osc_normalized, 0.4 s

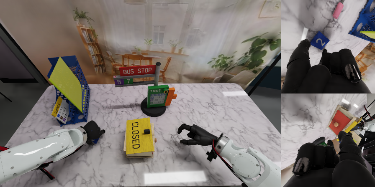R 339 -207 125, -3 97 -24, -98 2 17, 38, tips 12 -113 201, 16 -163 199, -3 -121 122, 12 -123 89, 27 -118 103. L 386 256 26, -3 8 -100, 96 -28 -5, 58, tips -30 98 222, -29 167 205, -22 118 121, -8 119 114, 8 117 107. Camera 90 -12 704, 68 0 -73, 0 -100 0

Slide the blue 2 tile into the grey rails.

[0.000, 0.000, 0.000, 0.000, 0.000, 0.000, 0.12, 0.000, 0.000, 0.000, 0.000, 0.000, 0.000, 0.000, 0.000, 0.000, 0.000, 0.000, 0.000, 0.000, 0.000, 0.000, -0.001, 0.003, -0.047, 0.009, 0.005, 0.006, -0.12, 0.000, 0.000, 0.000, 0.000, 0.000, 0.000, 0.000, 0.000, 0.000, 0.000, 0.000, 0.000, 0.000, 0.000, 0.000]
